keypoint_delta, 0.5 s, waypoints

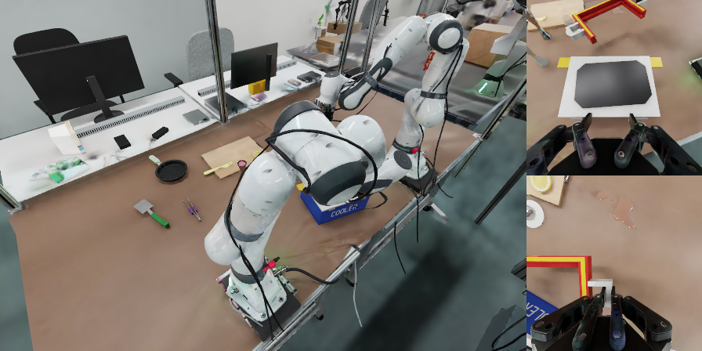R 326 834 1154, 1 100 -4, 56 3 83, 12. L 376 827 715, -15 92 37, 93 1 37, 75. Camera 964, 0 70 72, 100 0 0

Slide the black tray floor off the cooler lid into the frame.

R582508397490501521491501485 L500500500
